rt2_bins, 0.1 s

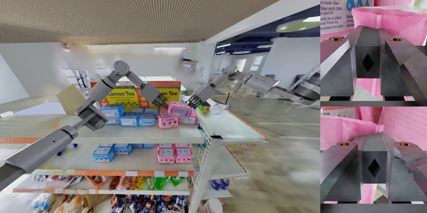R 678 -185 494, -1 67 -75, 19 -73 -65, 0. L 647 -38 520, 9 -70 -71, 21 -68 70, 0. Base. Camera 96 -1 791, 90 2 -43, 1 -100 -1

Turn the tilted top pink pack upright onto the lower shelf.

0 128 128 128 128 128 128 255 128 128 128 128 128 128 255 124 129 128
